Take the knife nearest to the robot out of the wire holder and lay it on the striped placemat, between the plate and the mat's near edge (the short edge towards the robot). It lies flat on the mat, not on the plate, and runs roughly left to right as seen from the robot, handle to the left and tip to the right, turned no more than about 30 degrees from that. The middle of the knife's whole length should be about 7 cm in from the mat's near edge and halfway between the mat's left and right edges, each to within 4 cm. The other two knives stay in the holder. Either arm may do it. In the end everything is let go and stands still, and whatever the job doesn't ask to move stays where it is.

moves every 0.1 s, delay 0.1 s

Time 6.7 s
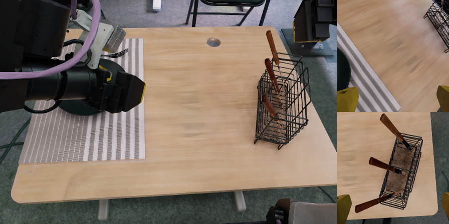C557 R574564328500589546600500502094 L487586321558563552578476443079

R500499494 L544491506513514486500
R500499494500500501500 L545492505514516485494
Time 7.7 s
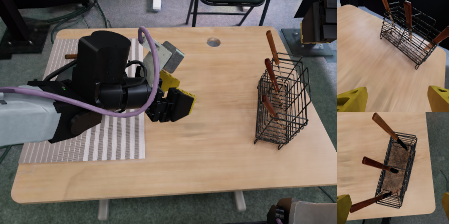C557 R578564327501589546600499499094 L519597323588534532542473413059

R500498492 L542481495521524480493
R500498492500499501500 L541478495521525479495
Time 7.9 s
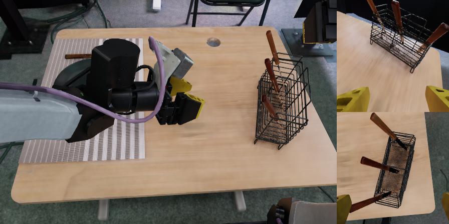C557 R579564327501589546600500498094 L525600323593528524531474409055

R498498493 L538474495522525479500
R497498494 L534473493522524479500
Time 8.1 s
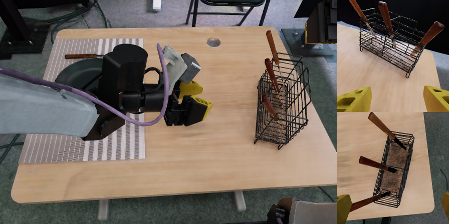C557 R579564327501589546600500498094 L529600323596522518523477405052

R496498494 L524474491519519483500
R496498494 L520478490517517485500
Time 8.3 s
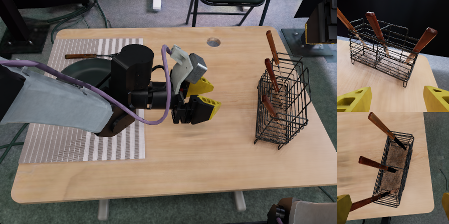C557 R579564327501589546600500498094 L535600323599512508509483402052

R496498494 L517480491516516486500
R496498494 L516484493514515487500
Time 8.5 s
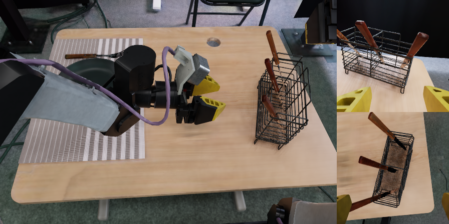C557 R579564327501589546600500498094 L537598323600506502502488401052

R497498494 L513488493512513490500
R497498496 L511489492511513490500
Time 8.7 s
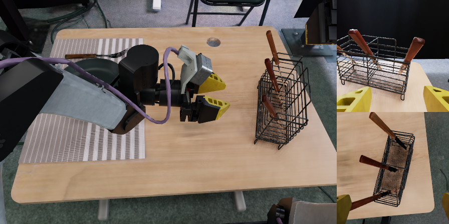C557 R579564326501588547600500498094 L539598322600502496496491400052

R498499497 L511489493511513490500
R499500499 L511491493511513490500
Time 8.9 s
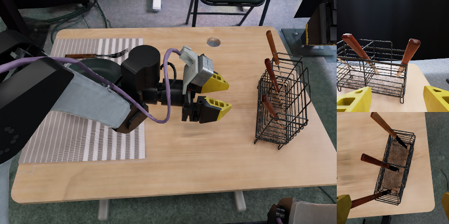C557 R578564325500589546600500499094 L540597322600498491491496401052

L510494493509513491500
L507493493507510493500
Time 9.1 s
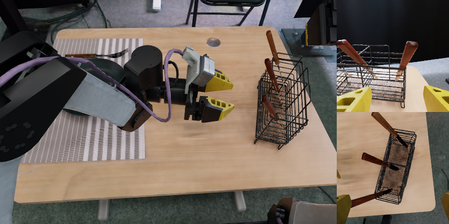C557 R578564325500589546600501499094 L542598322599496485485500401052

L504492494506507494500
L502492494504504496500
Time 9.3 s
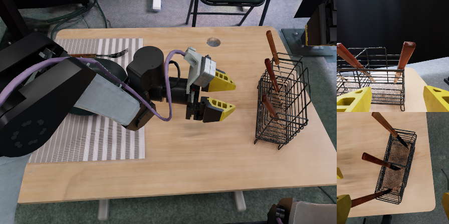C557 R578564325500589546600501499094 L542597321598494482482502402052

L502493496503503496500
L503495498503502497500
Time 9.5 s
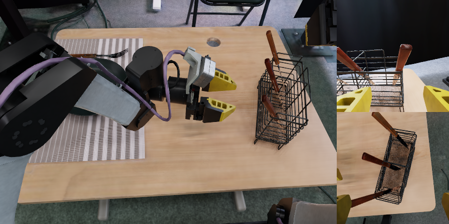C557 R578564325500589546600501499094 L542597321598493481482503402052

L503496498502502498500
L503498498
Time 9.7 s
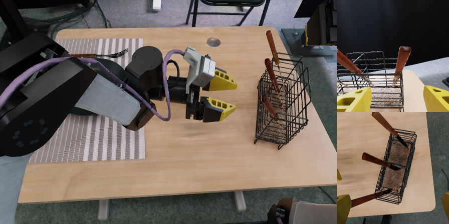C557 R578564325500589546600501499094 L542596321598492480481504402052

L502499499
hold
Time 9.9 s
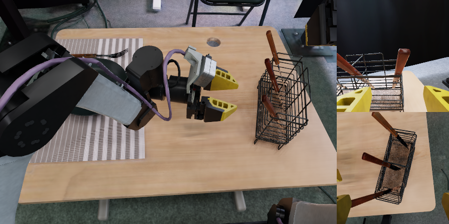C557 R578564325500589546600501499094 L543595320598492480480505402052

hold
hold
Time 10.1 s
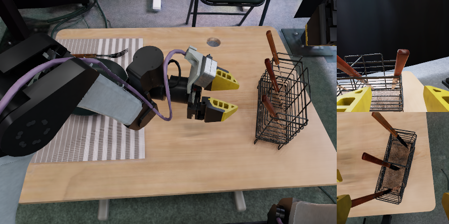C557 R578564325500589546600501499094 L543595320597492479480505402052

hold
L514500495504497496500
L527500489507495492500
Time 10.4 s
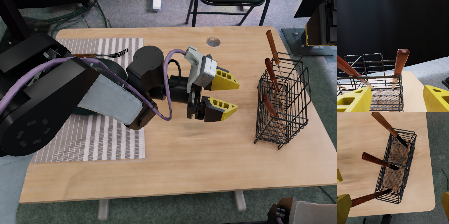C557 R578564325500589546600501499094 L543595320597491479480505402052

L528500488507494492500
L529497491506494493495
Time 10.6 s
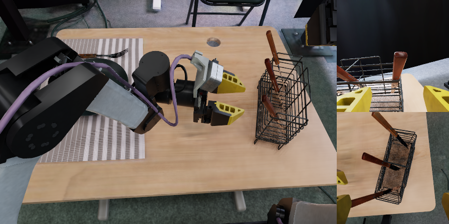C557 R578564325500589546600501499094 L549597315597489478479508403052

L528492498506493494495
L525489504505494495494
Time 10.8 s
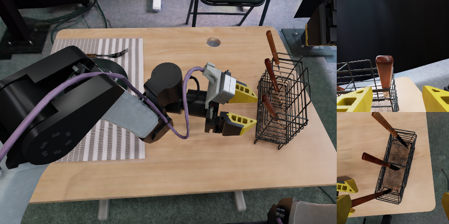C557 R578564325500589546600501499094 L553597313597487478479510403049

L521493505503494498494
L513500504501495500494
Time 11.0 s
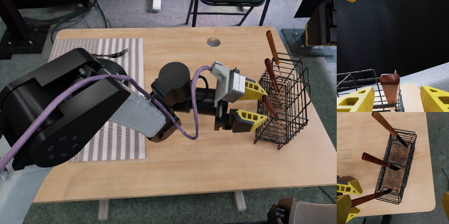C557 R578564325500589546600501499094 L557594313597484480482515403044

L507504505500496501494
L502506506499496502494
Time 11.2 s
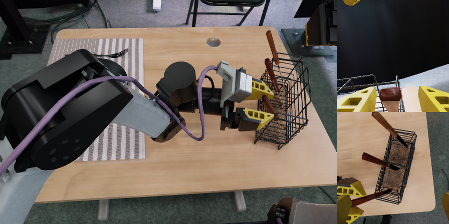C557 R578564325500589546600501499094 L559593313597484480483515403040

L501506506499497502494
L500504506500497502494
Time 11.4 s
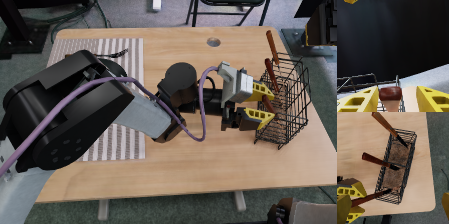C557 R578564325500589546600501499094 L559594313597484481483514402036

L500503505500497501494
L500503504500498501494
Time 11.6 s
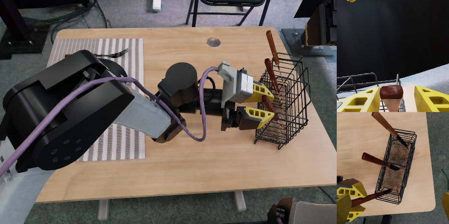C557 R578564325500589546600501499094 L559594314597484481484514402033

L500501503500498500494
L500501502500499500494
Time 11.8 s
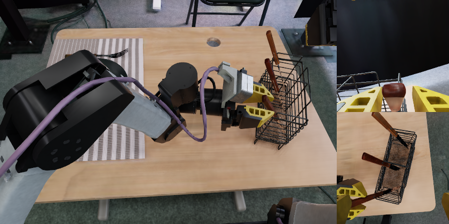C557 R578564325500589546600501499094 L559595314597485483485514402028

L500501501500500500494
L499501500500500500494
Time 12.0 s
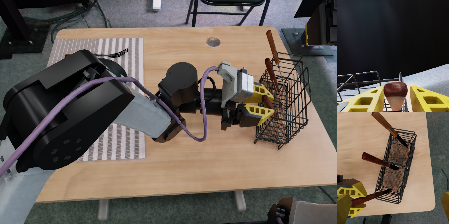C557 R578564325500589546600501499094 L559595314597485483485514402023

L500501499500500500494
L500501499500500500494
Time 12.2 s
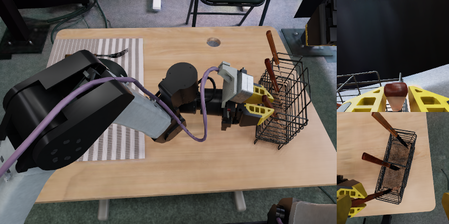C557 R578564325500589546600501499094 L559595314597485483485514402019

L500501500500500500494
L499501500500500500494
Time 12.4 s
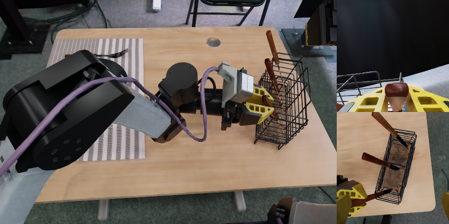C557 R578564325500589546600501499094 L559595314597485483486514402016

L499501500500500500494
L500501499500500500495
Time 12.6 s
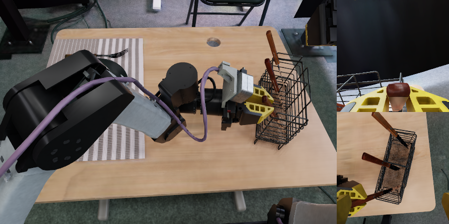C557 R578564325500589546600501499094 L559595314597485483486514402015

L500501499500501500495
L495489500500500500507
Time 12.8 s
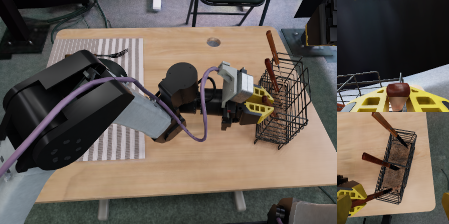C557 R578564325500589546600501499094 L559595314597485483486514402015

L489477502
L484460501
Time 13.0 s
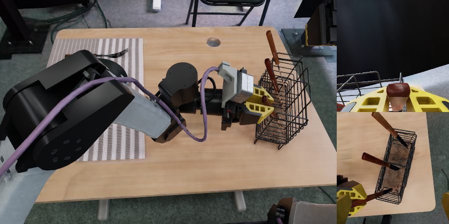C557 R578564325500589546600501499094 L559594314597485484486514402015

L478443501
L475427501
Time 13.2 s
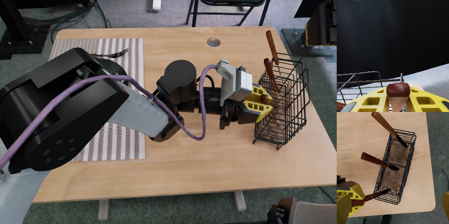C557 R578564325500589546600501499094 L558592315598486484486513402015

L475420499
L476424497
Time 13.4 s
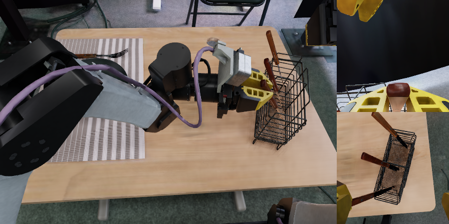C557 R578564325500589546600501499094 L553578316598484485487516402015

L478431495498503501500
L485452496498503502500
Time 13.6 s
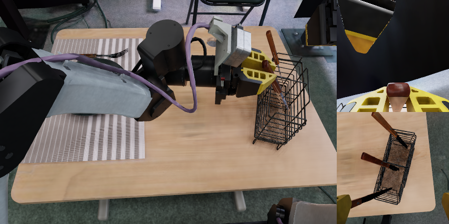C557 R578564325500589546600501499094 L550568316598484484487516402015

L491468497498502501500
L495482496
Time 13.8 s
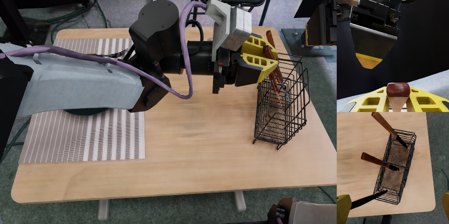C557 R578564325500589546600501499094 L549564316598485484486516402015

L496487496
L495485496
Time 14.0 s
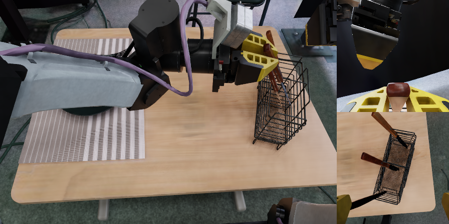C557 R578564325500589546600501499094 L549565316598486484486514402015

L495483496
L495483496
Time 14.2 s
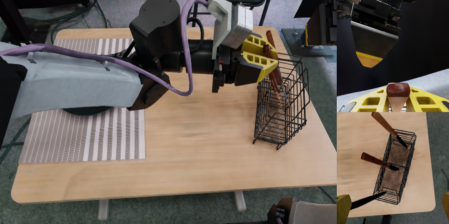C557 R578564325500589546600501499094 L549565316598487484486513402015

L495483497502501498500
L497487498
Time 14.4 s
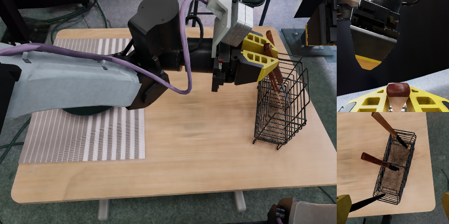C557 R578564325500589546600501499094 L548563315598486483485513402015

L499493500
hold
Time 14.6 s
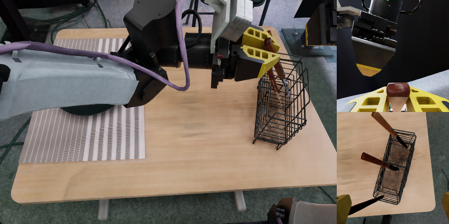C557 R578564325500589546600501499094 L548560315597485483485515402015

L501502501
L501502501
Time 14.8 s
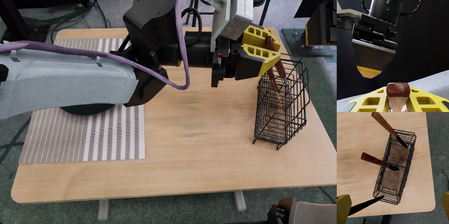C557 R578564325500589546600501499094 L548560315597485483485514402015

L500502501
hold
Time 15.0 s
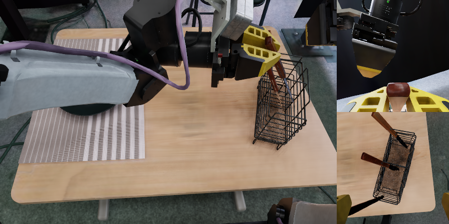C557 R578563325500589546600501499094 L548560315597485483485514402015

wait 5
L490502501493496500500
L479502502485493500500
L469504502479489500500
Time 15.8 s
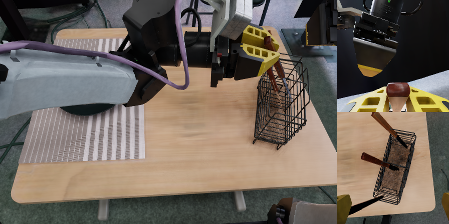C557 R578563325500589546600501499094 L546562315598486485486509401015

L465500502477487499500
L465498503477486497500
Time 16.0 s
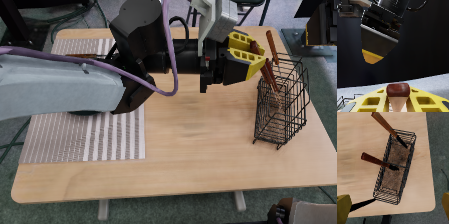C557 R578563325500589546600501499094 L542563315599486491491500400015

L466499504476486497500
L466504505475486498500
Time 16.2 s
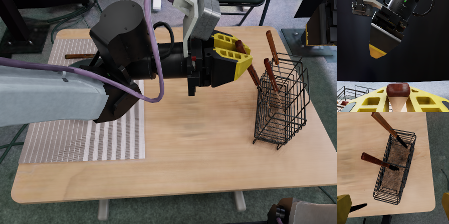C557 R578563325500589546600501499094 L535562315599485501499486401015

L466507506474486498500
L467509505474486498500
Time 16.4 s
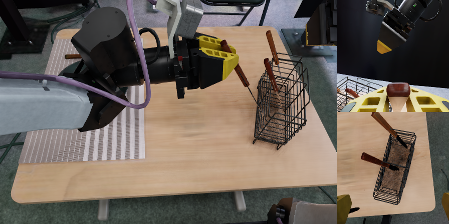C557 R578563325500589546600501499094 L529562316598485509505474403015

L467513505473486499500
L468517506472486500500
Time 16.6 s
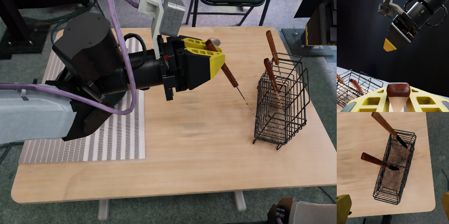C557 R578563325500589546600501499094 L526563316598485515509466406015

L467519506472486500500
L468522506472486501500
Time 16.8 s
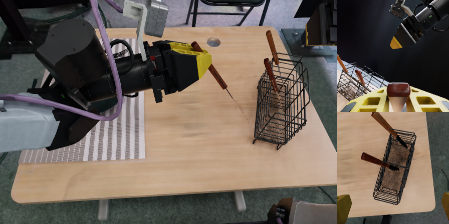C557 R578563325500589546600501499094 L519564316596488525516452414015

L468524506471486501500
L468526505471486501500
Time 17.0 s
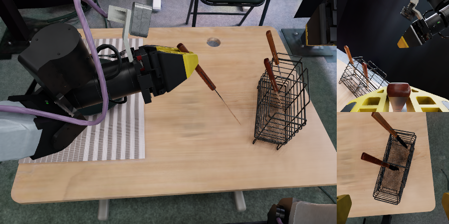C557 R578563325500589546600501499094 L514565317594491533522442422015

L468528505471486501500
L468531505470487502500
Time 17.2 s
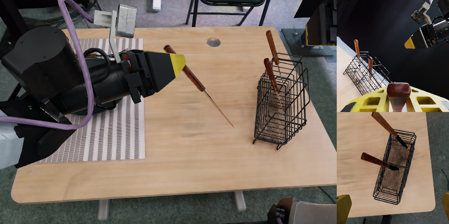C557 R578563325500589546600501499094 L510566317592494538525435429015

L468533504470487502500
L468535504470487502500
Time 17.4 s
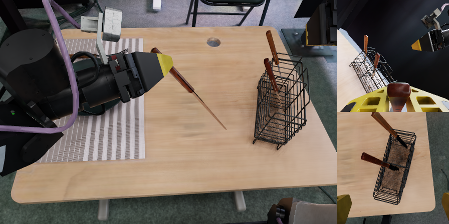C557 R578563325500589546600501499094 L504568318589500546530424442015

L469537502470487502500
L469537501469487502500
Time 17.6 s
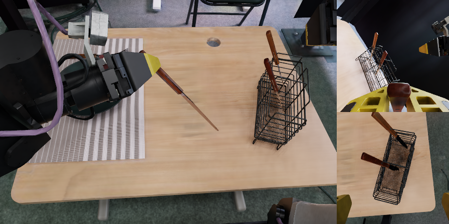C557 R578563325500589546600501499094 L500570318587505550533419451015

L469538501469487502500
L469539500469488502500
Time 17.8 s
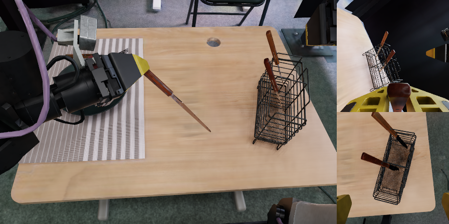C557 R578563325500589546600501499094 L494573319582513555536413467015

L470541500469488502500
L471541498469488502500
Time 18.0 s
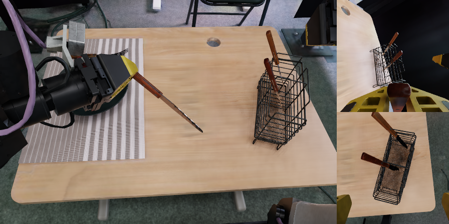C557 R578563325500589546600501499094 L489577319579521558538409482015

L471538497470488502500
L472534497471488501500
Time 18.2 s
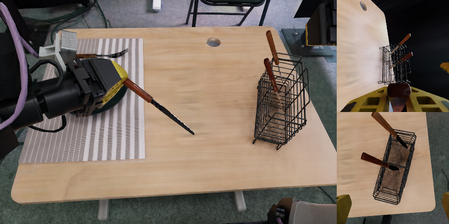C557 R578563325500589546600501499094 L484582319574530560539408497015

L472531498472488501500
L473527498472489500500
